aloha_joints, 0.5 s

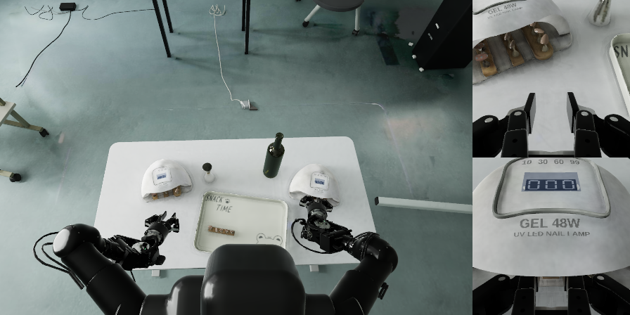R joints 49 -32 -8 74 107 20 36, 467 -335 23, 75 -16 -64, -21 -98 0, 26. L joints -72 46 46 -109 -102 -37 -33, 359 281 74, 72 -13 -68, -17 -98 0, 36. Camera 13 0 1235, 47 1 -88, 2 -100 0
[-1.249, 0.795, 0.801, -1.903, -1.779, -0.642, -0.584, 0.41, 0.847, -0.556, -0.138, 1.288, 1.873, 0.341, 0.630, 0.30]

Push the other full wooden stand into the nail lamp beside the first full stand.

[-1.249, 0.795, 0.801, -1.903, -1.779, -0.642, -0.584, 0.42, 0.873, -0.705, -0.197, 1.621, 1.773, 0.398, 0.761, 0.30]
